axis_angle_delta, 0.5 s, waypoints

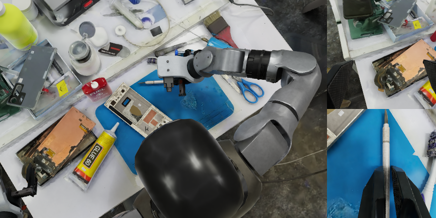R 246 -111 17, 29 51 -81, 87 -50 -1, 7. L 233 285 174, 76 -28 -59, -34 -94 2, 82. Camera 36 41 1007, 15 -10 -98, -55 -83 0

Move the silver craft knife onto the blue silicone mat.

right position: -0.1 -0.4 -0.5; rotation: -1.00 0.07 -0.04 0.9; gripper: 3.0
left position: 0.0 0.0 0.0
